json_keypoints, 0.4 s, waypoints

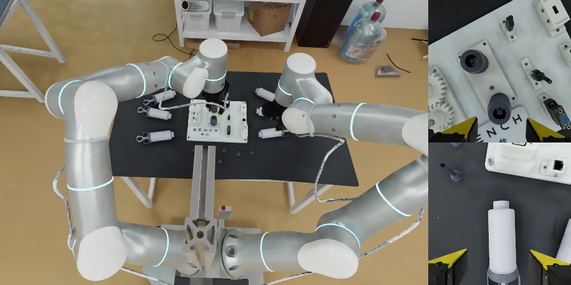R 546 -266 108, -1 0 -100, 99 16 -1, 59. L 597 19 111, 0 0 -100, -50 -87 0, 48. Camera -95 20 1034, 49 0 -87, 4 -100 3
{"right": {"points": [546.5, -266.6, 227.9, 506.7, -272.6, 108.1, 584.8, -260.3, 107.7]}, "left": {"points": [597.0, 19.2, 231.2, 580.5, -10.2, 111.2, 614.3, 48.4, 111.2]}}

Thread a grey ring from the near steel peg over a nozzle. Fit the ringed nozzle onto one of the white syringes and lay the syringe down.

{"right": {"points": [550.4, -270.2, 220.2, 511.3, -277.8, 100.1, 590.0, -262.2, 100.3]}, "left": {"points": [597.5, 20.3, 229.1, 580.7, -9.1, 109.1, 614.3, 49.6, 109.1]}}
